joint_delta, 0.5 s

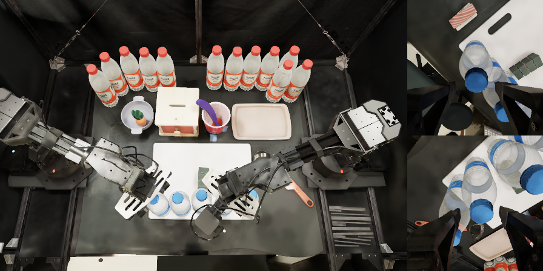R joints 22 11 -12 1 91 -28, -161 -89 221, 1 -1 -100, 63 78 0, 50. L joints -26 4 -3 1 88 -167, -167 116 228, -1 -2 -100, 77 -64 1, 49. Camera -291 -10 1020, 37 -1 -93, 0 -100 1

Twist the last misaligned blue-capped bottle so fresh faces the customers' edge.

R501496510498489496472 L499503514502492502473
